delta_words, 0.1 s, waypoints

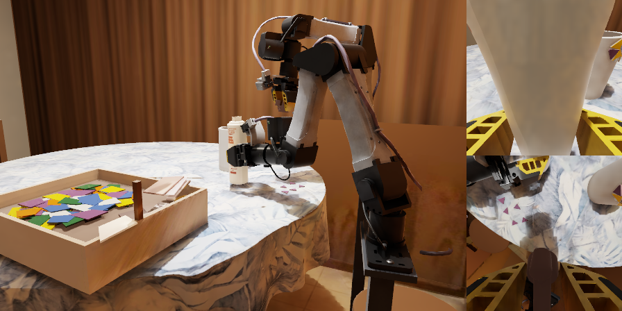R 160 93 1109, -10 99 -3, -41 -1 91, 33. L 14 227 1036, -65 14 75, 76 1 65, 56. Camera 326, 0 22 98, 100 0 0

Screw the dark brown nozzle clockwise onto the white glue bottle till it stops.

R right 4 up 22 away 7 ccw 2 tipleft 2 close 33 L right 49 up 25 away 27 tipaway 4 cw 9 tipleft 2 close 41
